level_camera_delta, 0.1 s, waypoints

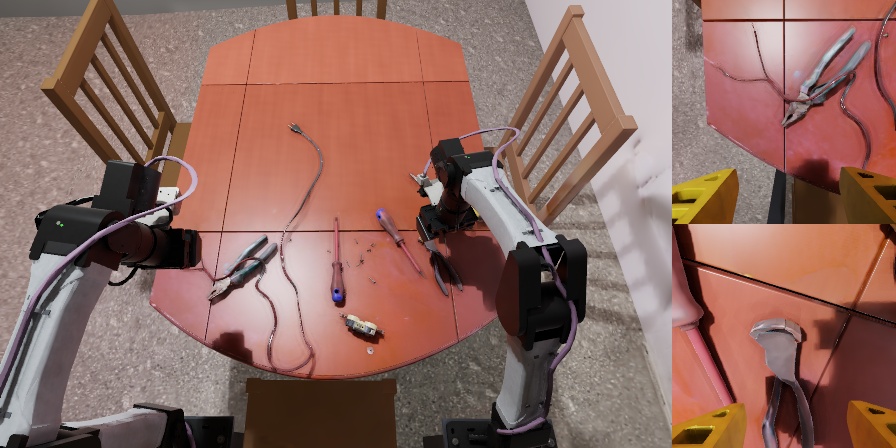R 212 801 419, -2 100 3, 95 1 32, 50. L -297 626 295, -2 94 34, 100 1 2, 52. Camera 876, -2 88 48, 100 3 0

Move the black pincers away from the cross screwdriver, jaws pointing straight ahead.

R498505498497500498501 L499485499506504498501
